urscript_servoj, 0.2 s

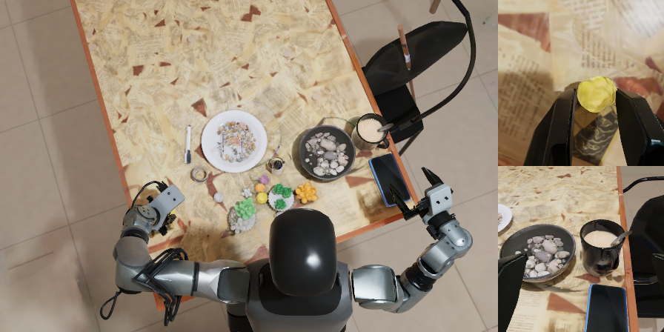R joints -9 -22 -57 -35 7 53 81, 243 -263 209, 85 44 -27, 45 -89 -4, 82. L joints -28 107 -65 -2 -60 2 -31, 181 311 39, 25 -27 -93, -72 -69 0, 25. Camera -29 98 1311, 26 1 -97, 2 -100 0
servoj([-0.1612, -0.3887, -0.9941, -0.6159, 0.1300, 0.9299, 1.4064]) # right
rq_move(0) # right
servoj([-0.4818, 1.8592, -1.1318, -0.0319, -1.0407, 0.0354, -0.5443]) # left
rq_move(176) # left

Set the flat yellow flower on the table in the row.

servoj([-0.3933, 1.8407, -1.2282, 0.1445, -1.1638, -0.1265, -0.5558]) # left
rq_move(255) # left
